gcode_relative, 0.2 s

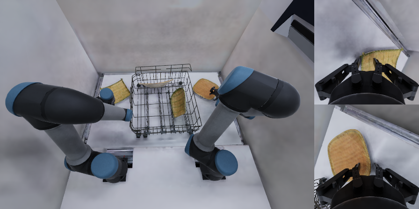R 530 -434 39, 38 5 -93, -78 -52 -34, 45. L 491 405 38, 36 22 -90, 78 46 43, 45. Camera -93 39 934, 53 -1 -85, -2 -100 -1

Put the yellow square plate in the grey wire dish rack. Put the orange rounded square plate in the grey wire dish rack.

T1 G91 G1 X0.4 Y-0.2 Z-1.9 A-0.3 B0.0 C-0.1 S4.9
T2 G91 G1 X0.8 Y0.8 Z-2.1 A0.0 B0.0 C0.0 S5.3
